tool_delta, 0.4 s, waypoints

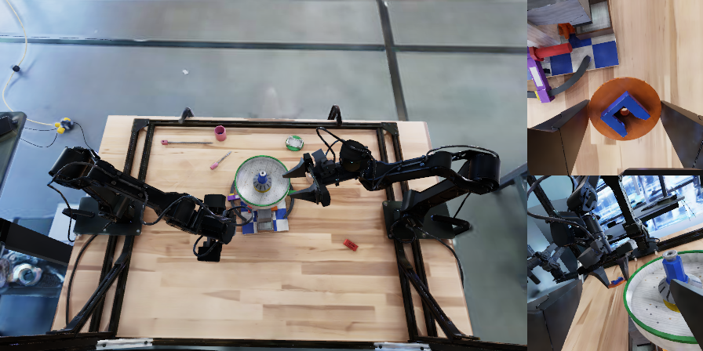R 80 812 349, -97 9 -24, -18 42 89, 79. L -116 929 250, 33 94 12, -6 15 -99, 62. Camera 1024, 1 91 42, 100 -1 0

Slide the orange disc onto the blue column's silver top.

R504437532497528548501 L551489453523547499459
